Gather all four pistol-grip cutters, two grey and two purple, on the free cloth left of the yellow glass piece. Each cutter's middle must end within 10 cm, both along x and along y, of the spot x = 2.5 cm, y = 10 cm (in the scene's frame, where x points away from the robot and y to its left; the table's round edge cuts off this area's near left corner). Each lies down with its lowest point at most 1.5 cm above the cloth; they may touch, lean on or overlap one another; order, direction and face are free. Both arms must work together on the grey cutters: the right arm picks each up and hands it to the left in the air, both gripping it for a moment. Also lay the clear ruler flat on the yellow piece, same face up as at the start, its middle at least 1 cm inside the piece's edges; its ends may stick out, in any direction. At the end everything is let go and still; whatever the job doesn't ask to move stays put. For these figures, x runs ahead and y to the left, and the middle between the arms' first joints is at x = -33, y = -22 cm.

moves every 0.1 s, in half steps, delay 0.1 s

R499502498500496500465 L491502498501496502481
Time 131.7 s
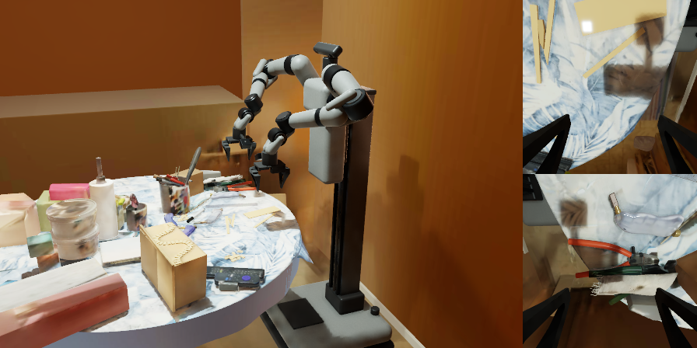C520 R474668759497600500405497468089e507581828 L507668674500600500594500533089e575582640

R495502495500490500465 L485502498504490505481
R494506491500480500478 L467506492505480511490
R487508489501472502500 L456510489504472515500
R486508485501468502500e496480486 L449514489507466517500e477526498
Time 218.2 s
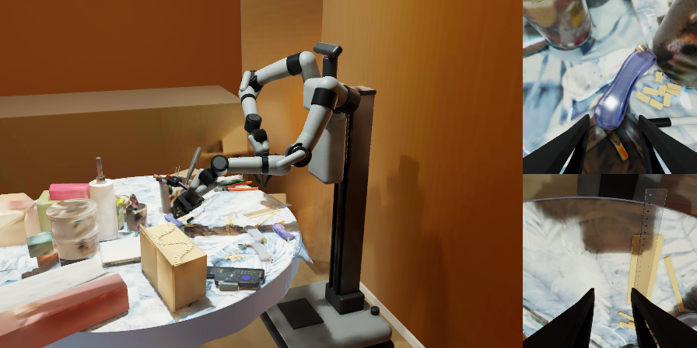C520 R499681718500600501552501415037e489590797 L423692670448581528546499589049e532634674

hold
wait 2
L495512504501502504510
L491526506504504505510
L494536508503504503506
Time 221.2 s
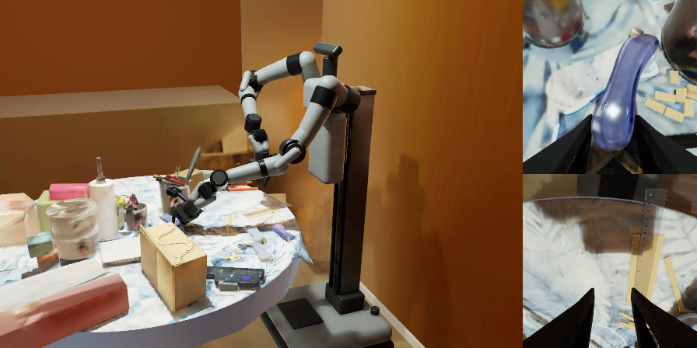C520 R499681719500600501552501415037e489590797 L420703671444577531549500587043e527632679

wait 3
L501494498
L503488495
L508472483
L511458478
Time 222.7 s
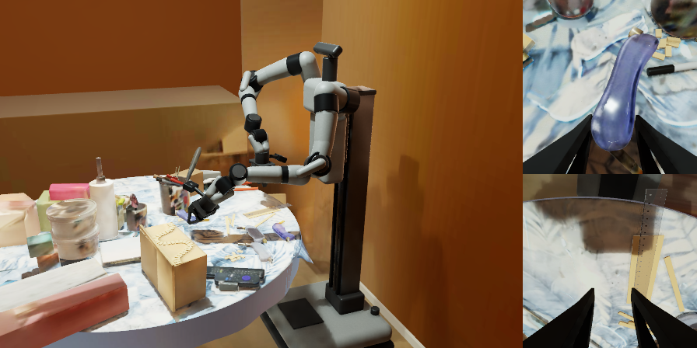C520 R499681718500600501552501415037e489590797 L440693658445577533554502584043e552641662

L570500477501510498490
L569496481504512499490
L568496482504512499490
L571500479502512499490
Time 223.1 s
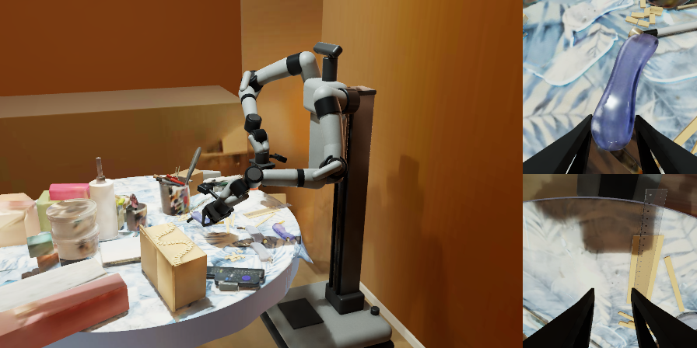C520 R499681718500600501552501415037e489590797 L452693653447577535557501582043e563642658

L572498482502512499490
L572500484503512497490
L572500484503512497490
L572498484504512499490
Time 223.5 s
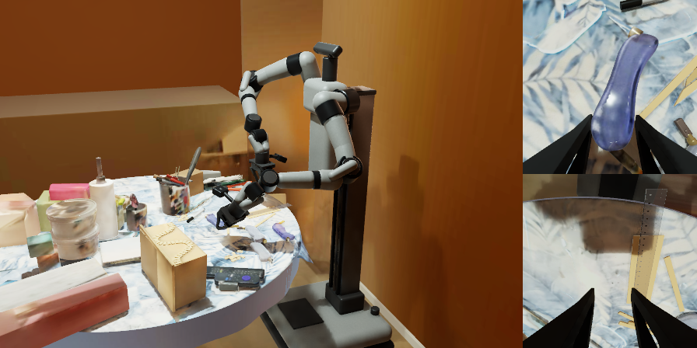C520 R499681718500600501552501415037e489590797 L466693648449577538561501579043e576641654

L570498483502512499490
L571500487501514498490e556478485
L573500488503514497490e554476485
L570498485503512497490
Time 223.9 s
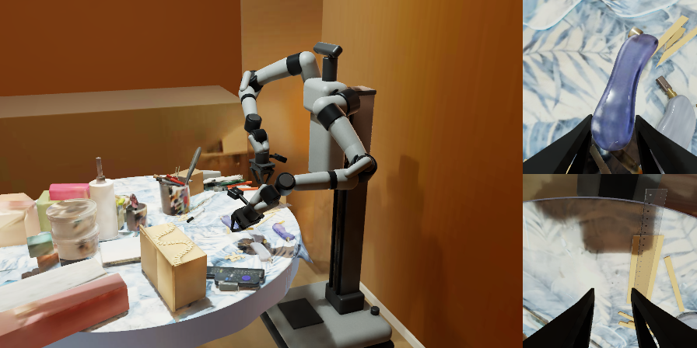C520 R499681718500600501552501415037e489590797 L479693643451577541565502576043e587639652

L572500482501512498490
L573502488503514497490
L572502489503514497490
L572502489503512497490
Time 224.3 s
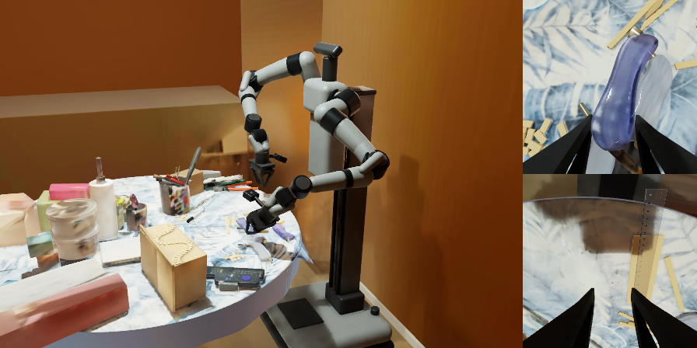C520 R499681718500600501552501415037e489590797 L492692637453577543569502572043e597636651

L575502488503512497490
L572502489503512497490
L570510489505512496490
L563512487503510497490
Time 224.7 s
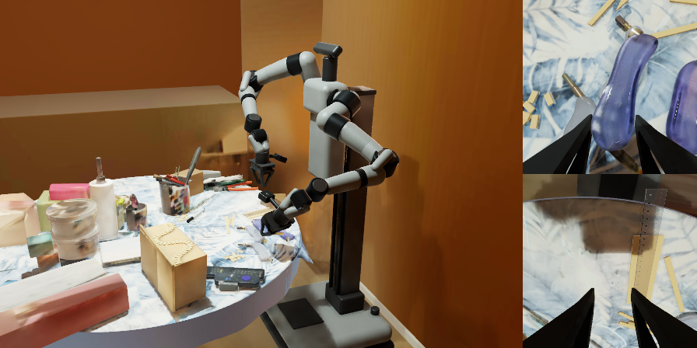C520 R499681718500600501552501415037e489590797 L505692633456577546574502567043e605635654

L549512489503508497490
L527518499504506499490
L515524502
L511520501
